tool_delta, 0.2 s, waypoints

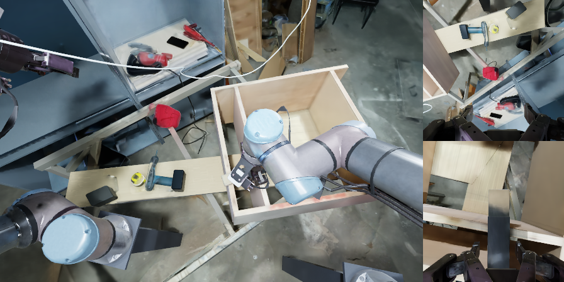R 80 676 211, 0 100 0, 31 0 -95, 64. L -409 360 381, 5 89 46, -99 -2 16, 88. Camera 966, -7 90 43, 100 8 0

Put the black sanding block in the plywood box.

R501501504500500500458
